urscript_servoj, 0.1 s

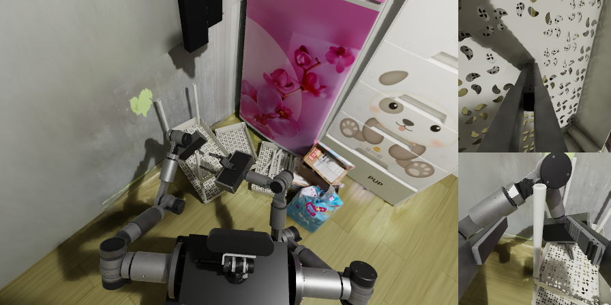R joints 142 -123 -95 -90 25 87 -29, 414 140 569, 42 86 -30, 90 -44 1, 60. L joints -137 -106 96 -70 -8 97 -56, 609 204 295, 28 -33 -90, 57 -69 44, 0. Camera -90 32 1486, 52 2 -86, 8 -100 3
servoj([2.4819, -2.1480, -1.6554, -1.5732, 0.4449, 1.5214, -0.5123]) # right
rq_move(89) # right
servoj([-2.3883, -1.8530, 1.6754, -1.2265, -0.1394, 1.6957, -0.9857]) # left
rq_move(255) # left

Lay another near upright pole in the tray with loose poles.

servoj([2.4932, -2.1516, -1.6683, -1.5737, 0.4331, 1.5212, -0.4964]) # right
servoj([-2.3982, -1.8511, 1.6786, -1.2062, -0.1389, 1.7021, -0.9878]) # left
